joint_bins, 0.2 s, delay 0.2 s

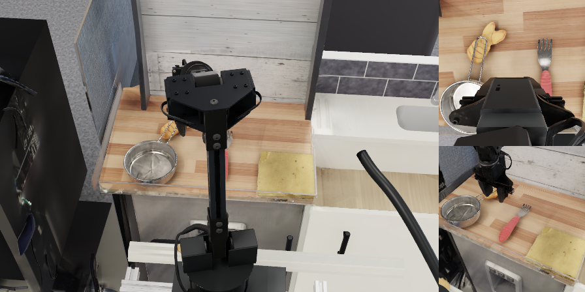R joints 14 5 33 3 42 16, 282 69 70, 14 5 -99, -5 -100 -6, 35. Camera -436 -39 854, 66 6 -75, 9 -100 0

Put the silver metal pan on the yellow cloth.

136 143 110 128 143 158 199
